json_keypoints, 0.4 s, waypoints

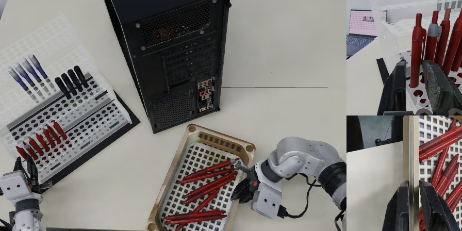R 213 -76 76, -33 56 -76, 29 83 49, 9. L 283 424 99, 94 32 -8, 32 -95 -6, 18. Camera 20 3 868, 45 8 -89, 5 -100 -7
{"right": {"points": [252.6, -143.1, 166.8, 209.1, -87.5, 68.7, 217.4, -63.9, 82.6]}, "left": {"points": [169.7, 384.8, 108.1, 288.9, 405.7, 97.6, 276.8, 441.6, 99.8]}}

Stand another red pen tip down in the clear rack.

{"right": {"points": [252.5, -143.2, 166.7, 210.4, -83.9, 70.8, 216.1, -67.4, 80.6]}, "left": {"points": [168.5, 383.2, 109.7, 287.8, 403.5, 99.2, 276.1, 439.1, 101.4]}}
